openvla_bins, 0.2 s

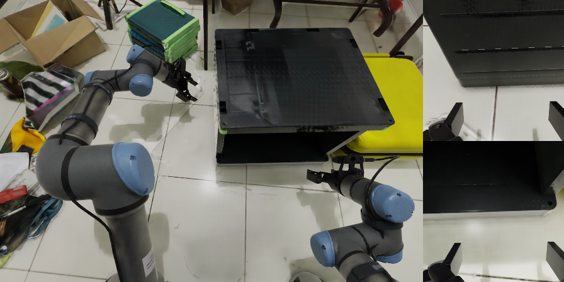R 422 120 754, -1 -10 100, 100 0 1, 88. L -71 -229 913, 71 29 64, 0 91 -42, 87. Camera 854, 1 -42 -91

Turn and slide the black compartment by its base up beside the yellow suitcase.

128 128 128 129 128 128 255 127 127 127 128 127 128 254
